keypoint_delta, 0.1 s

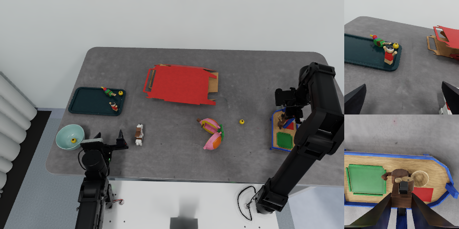R 480 753 462, 3 100 -3, 20 2 98, 21. L -259 762 383, 2 24 97, 98 -18 3, 88. Camera 872, -1 85 53, 100 1 0

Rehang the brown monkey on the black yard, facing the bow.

R499501500494500490499500514 L500500500
